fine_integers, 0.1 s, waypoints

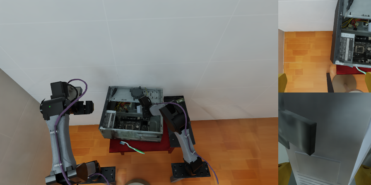R 445 -44 55, 52 7 -85, -85 -4 -52, 69. L 274 308 428, 48 -2 -88, -1 -100 2, 93. Camera -118 16 1108, 57 -1 -82, -5 -100 -2
44474,-4394,5544,-19434,18358,-4677,6948,27406,30764,42807,30257,-157,7749,9296

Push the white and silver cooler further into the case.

44222,-4137,5880,-19126,18202,-5433,7682,27401,30754,42821,30252,-162,7754,9300
